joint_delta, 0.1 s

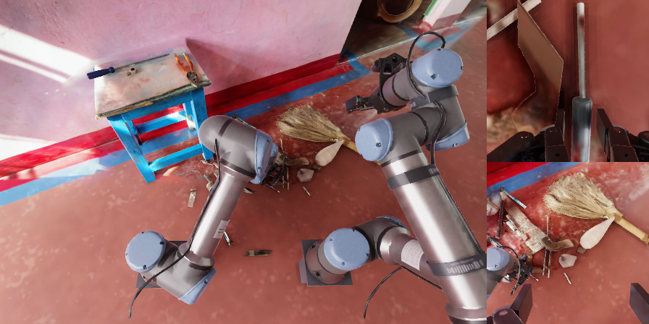R joints -72 -53 -113 -77 81 16, 370 -362 670, 47 -1 -88, -2 -100 1, 88. L joints -120 -149 -99 -22 90 96, 467 -115 16, 0 0 -100, -80 60 0, 32. Camera -182 36 1254, 53 -3 -85, -2 -100 3

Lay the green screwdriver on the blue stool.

L500500500500500500468
